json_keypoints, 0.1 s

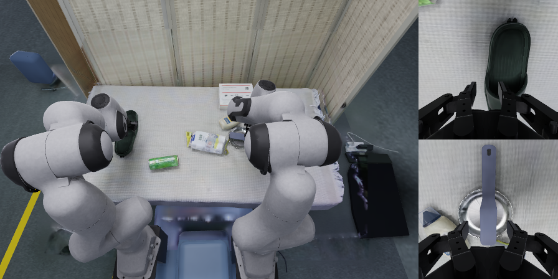R 518 -234 108, 0 10 -100, -100 5 0, 60. L 496 353 125, 24 1 -97, -4 100 0, 36. Camera -130 -46 1131, 50 0 -87, 1 -100 1
{"right": {"points": [517.0, -245.8, 227.3, 557.6, -235.9, 107.9, 477.6, -231.9, 107.9]}, "left": {"points": [467.7, 352.6, 241.5, 495.3, 381.3, 125.0, 497.5, 325.5, 125.1]}}

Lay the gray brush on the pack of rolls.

{"right": {"points": [516.0, -245.4, 215.9, 556.6, -235.6, 96.5, 476.7, -231.6, 96.5]}, "left": {"points": [469.1, 353.3, 242.3, 496.7, 382.0, 125.7, 499.0, 326.4, 125.8]}}
